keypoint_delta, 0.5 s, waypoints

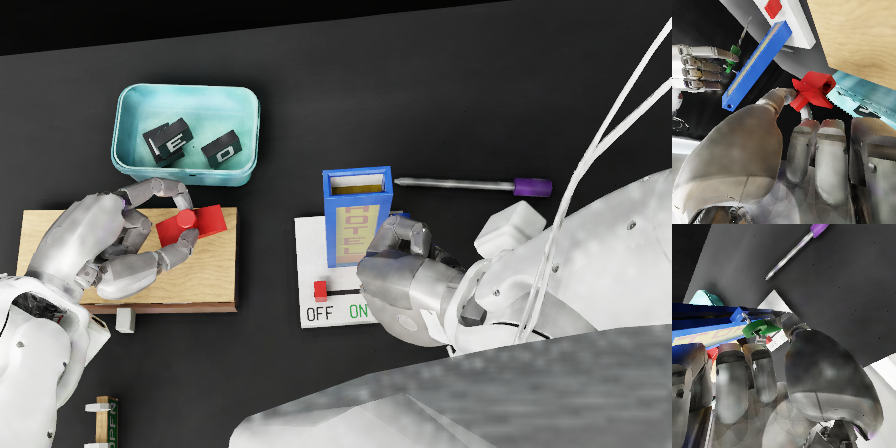R 76 719 205, 5 69 72, 99 -10 2, 15, tips -42 -85 194, -42 -110 196, -24 -79 96, -4 -83 91, 16 -88 80. L -154 749 247, 78 56 29, -34 -1 94, 17, tips -41 81 194, -42 107 195, -25 76 99, -5 79 94, 14 82 84. Camera 871, 0 95 31, 100 0 0

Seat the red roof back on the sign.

R500500500493501500508500500t498504502i500501500l500500500 L502488499500501496497501505t500499500
